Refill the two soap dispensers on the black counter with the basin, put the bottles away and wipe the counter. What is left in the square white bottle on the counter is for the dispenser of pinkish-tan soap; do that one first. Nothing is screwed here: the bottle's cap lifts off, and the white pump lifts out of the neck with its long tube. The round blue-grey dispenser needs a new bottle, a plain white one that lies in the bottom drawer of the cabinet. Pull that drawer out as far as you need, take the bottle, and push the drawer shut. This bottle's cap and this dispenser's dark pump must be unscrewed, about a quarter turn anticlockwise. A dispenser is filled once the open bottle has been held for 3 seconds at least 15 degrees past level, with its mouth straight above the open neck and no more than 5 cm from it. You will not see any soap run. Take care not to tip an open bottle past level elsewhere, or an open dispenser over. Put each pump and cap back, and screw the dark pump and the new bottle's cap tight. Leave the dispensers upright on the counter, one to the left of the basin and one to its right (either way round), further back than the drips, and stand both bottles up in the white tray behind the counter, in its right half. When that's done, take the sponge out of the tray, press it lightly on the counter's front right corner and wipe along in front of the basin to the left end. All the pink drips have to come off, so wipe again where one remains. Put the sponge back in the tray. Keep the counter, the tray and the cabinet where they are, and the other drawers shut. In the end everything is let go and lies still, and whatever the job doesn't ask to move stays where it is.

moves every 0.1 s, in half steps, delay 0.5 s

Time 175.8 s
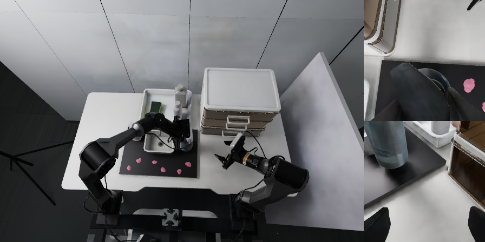C563 R541738332434553553563501577081 L500724341556583501502500400036

R519500511500506496500
R515500511
R513500509
R513500509
R511500509
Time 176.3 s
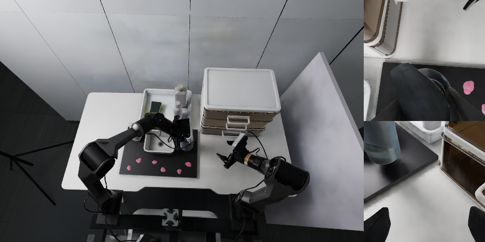C563 R544738332438555556567501574081 L500723341557582502503500400036

R511500509
R508500507
R506502504
hold
hold
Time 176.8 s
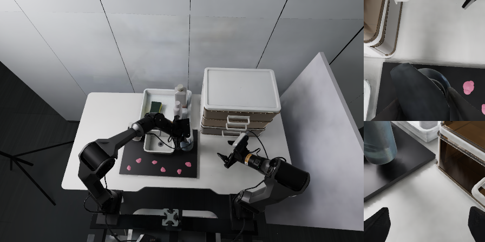C563 R545738333439555556568502573081 L500723341557582502503500400036

hold
hold
L498510502
L498518506
L499524508
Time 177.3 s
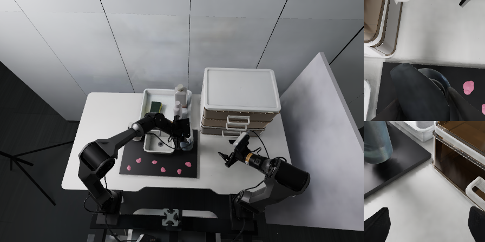C563 R546738334440556557569500572081 L500723341557582502503500400036

L497530508
L492532506
L492534503
L492536501
L490536501
L490532499
L490526499
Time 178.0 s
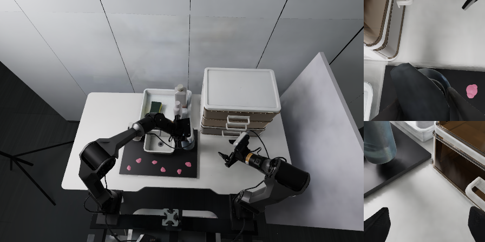C563 R546738334440556557569500573081 L501724342558581503503501400036

L490522499
L490520499
L490520499
L490520499496498504490
L492516501
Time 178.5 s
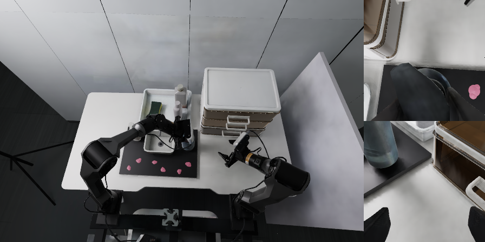C563 R546738334440556557569500573081 L501727342558581503503501400036

L496510500
L498504500
hold
hold
L498502500500500500528
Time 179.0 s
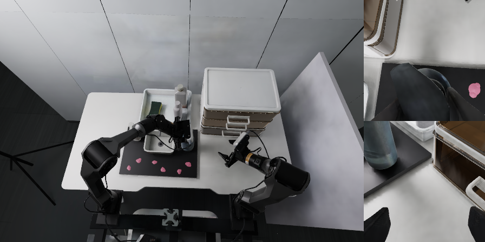C563 R546739334440556557569500573081 L501728342557582502503500400036

L498502500500500500528
L498502500500500500524
L500502498498502500505
hold
hold
hold
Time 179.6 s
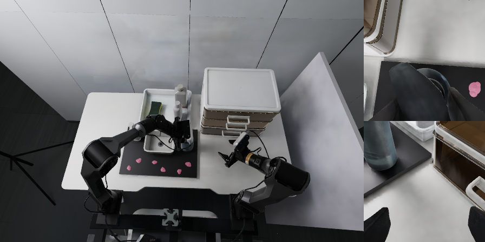C563 R546739334440556557569500573081 L500729342557582502503500400049

L486482495
L472462496
L460444497
L454432495
L448434503500496504500
L443438512500490506500
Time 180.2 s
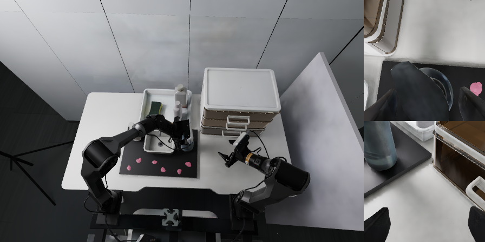C563 R546739334440556557569500573081 L500729343557582502504500400063

L442462534497476508500
L441484554493464510500
L446508566491456513505
L451520573491452513505
L455532575491452515505
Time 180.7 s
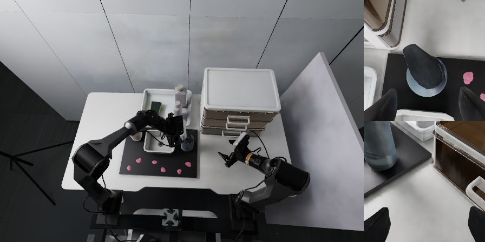C563 R546739334440556557569500573081 L492719343557582502505499400063

L457538579491450515500
L459538583495450512500
L459538583495448512500
L459538583497448510506
L457538583497448510505
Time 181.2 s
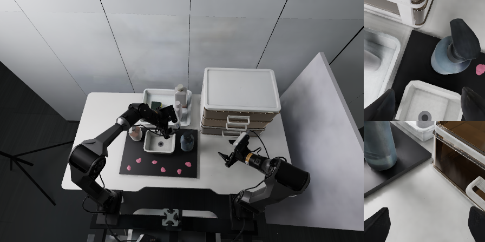C563 R546739334440556557569500573081 L482718353550586510530493405068

L457538581497450510500
L455538581497450510500
L453538579497450512500
L451540577499450512500
L463526552501464508500
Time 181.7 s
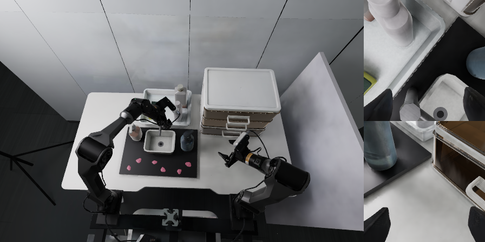C563 R546739334440556557569500573081 L473727367537591518561491422073

L463526548501466508500
L463524548501466508500
L467520546501470508500
L466522540501472508500
L468518534500476506500
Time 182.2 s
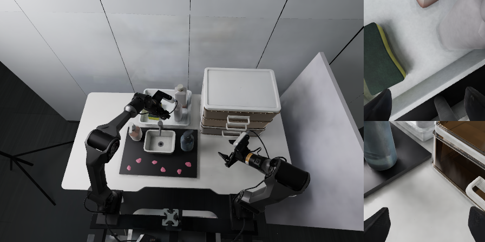C563 R546739334440556557569500573081 L464736380522595523585493447074

L472516530500478506500
L476514528500482506500
L479510523500486506500
L483508519500488506500
L483506517500488506500
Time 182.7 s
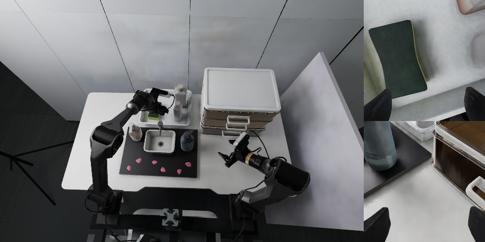C563 R546739334440556557569500573081 L459741388514596526594496466074

L483506517500488506500
L483506517500488504500
L485504513500492504500
L489500511502496504500
L490498507
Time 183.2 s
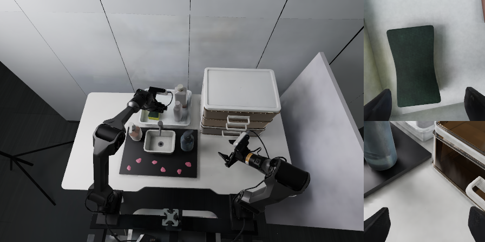C563 R546739334440556557569500573081 L455745392509596526597498477074

L492498506
L494498506
L494496506
L496498506
L498498504
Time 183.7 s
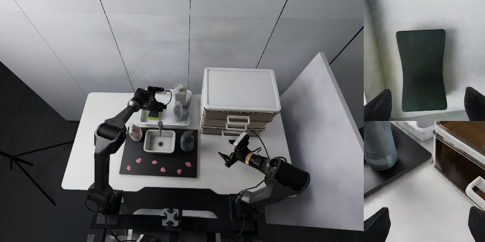C563 R546739334440556557569500573081 L453746394506596526598498482074

hold
hold
hold
hold
L502516506
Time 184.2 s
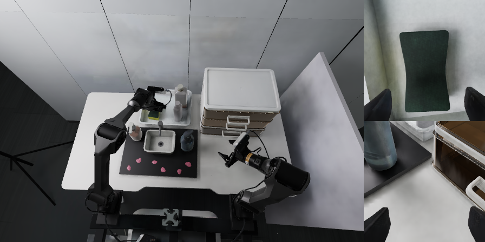C563 R546739334440556557569500573081 L453746394505596526598500483074

L503534512
L503532512
L503532514
L501526514
L503524516
L501522514
L503518512
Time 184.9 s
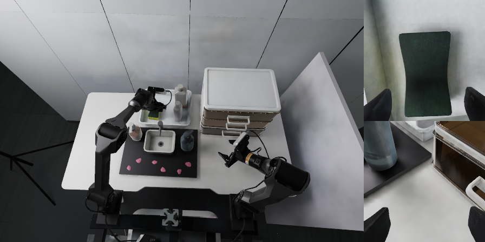C563 R546739334440556557569500573081 L453749395504597526598500483074

L503516512
L503514512
L501514512
L501514510
L501510508
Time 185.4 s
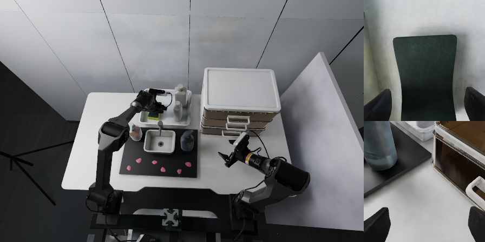C563 R546739334440556557569500573081 L453755396504597525598500483074

L501506508
L502500506
L502498506
L500498506
L502498504502500500492
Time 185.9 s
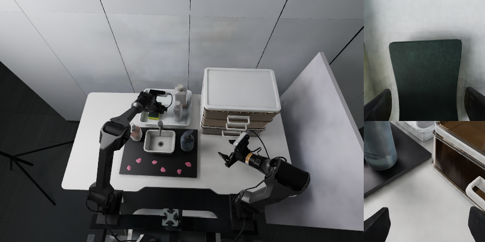C563 R546739334440556557569500573081 L453758397504597526598500483074

L500498504502500500492
L500500502502500500485
L500500502500500500485
L500500500500500500485
L500502498500500500485
L500500498498498500485
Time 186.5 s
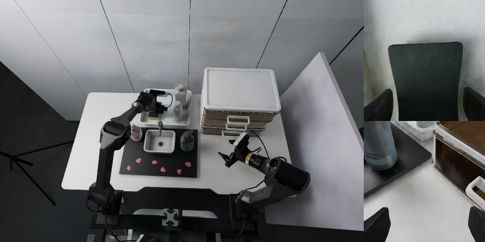C563 R546739334440556557569500573081 L453759398504596526598500483069

L500500498498500500485
L500500498500500500492
L500502496498500500492
L500502496498500500492
hold
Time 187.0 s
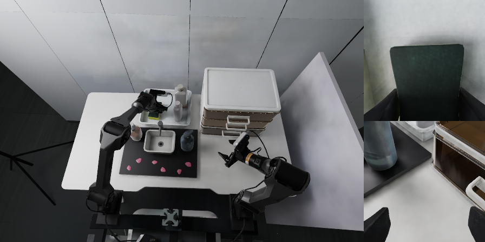C563 R546739334440556557569500573081 L453759399504596527598500483056

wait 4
L498476498
L498450498
L500424496
L502404498
L511386481504498500490
L516378461502496500490
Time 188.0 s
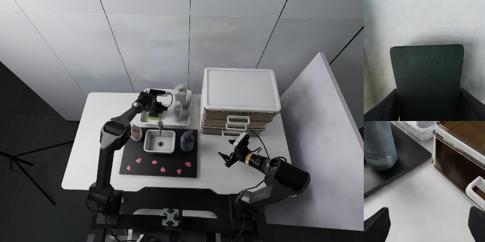C563 R546739334440556557569500573081 L453759398504596527599500483056

L524380434500496500490
L533384418498494502490
L532412412498494504490
L530438412498494504490
L523460426498496504490
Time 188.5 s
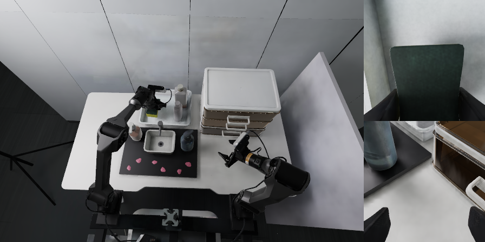C563 R546739334440556557569500573081 L452745396503597525599501484056

L523474428498496504490
L525482424500494504490
L529486420500494504490
L531490418500494504490
L533494418500496504490
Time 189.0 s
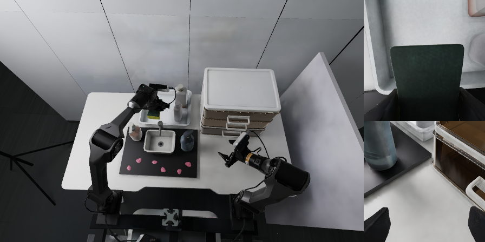C563 R546739334440556557569500573081 L459726381501597524599502487056

L529498418500496506490
L529502418500496506490
L529506418500494504490
L525506426502494504490
L525510426
